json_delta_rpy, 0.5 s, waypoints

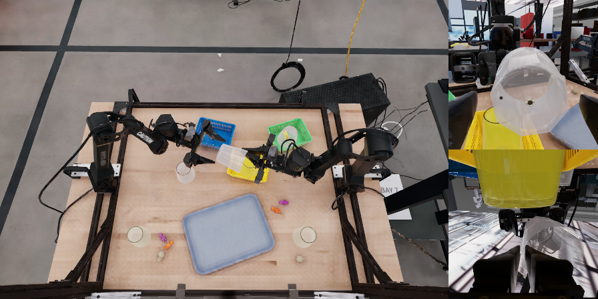R 80 -59 165, 33 94 3, -94 33 0, 5. L 82 36 169, -40 -91 8, -92 40 -2, 79. Camera -302 16 1030, 41 0 -91, 0 -100 1

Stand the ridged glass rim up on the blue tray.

{"right": {"position": {"x": -49.7, "y": -10.0, "z": -14.9}, "rotation": {"roll": -31.5, "pitch": 6.5, "yaw": 6.9}, "grip": 0.00}, "left": {"position": {"x": -3.1, "y": 39.6, "z": -18.0}, "rotation": {"roll": 24.8, "pitch": -4.1, "yaw": 6.2}, "grip": 1.00}}
